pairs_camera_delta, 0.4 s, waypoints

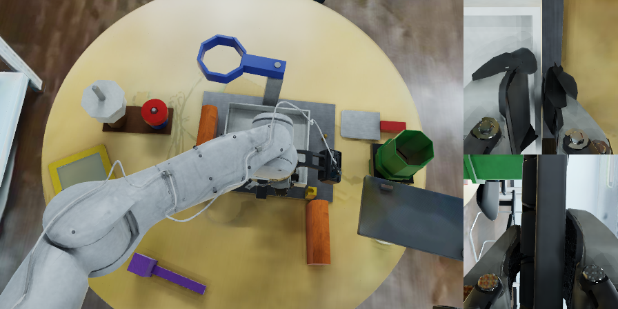R 464 180 727, -44 -85 29, -1 -32 -95, 22. L 127 65 863, 25 33 91, -11 95 -31, 4. Camera 918, 0 -31 -95

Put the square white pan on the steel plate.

R: position x=+0 y=+0 z=+0 rotation rx=+0.1 ry=-0.1 rz=+0.0 grip=-22 | L: position x=+2 y=+5 z=+6 rotation rx=+0.0 ry=+0.1 rz=-0.1 grip=-4
